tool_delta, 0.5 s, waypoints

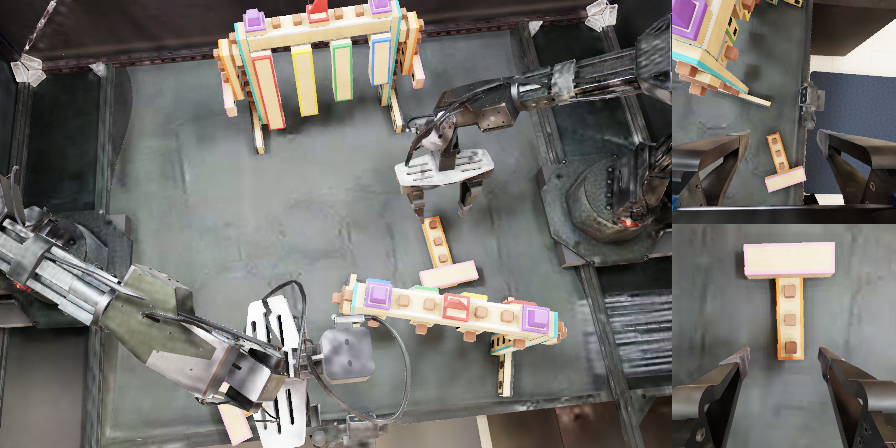R 168 845 309, 7 93 -35, -98 0 -19, 63. L -42 654 30, 37 93 -1, 16 -7 -98, 63. Camera 910, -1 95 32, 100 1 0

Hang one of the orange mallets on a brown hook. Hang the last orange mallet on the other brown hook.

R489508513500488498501 L389484647513461474501
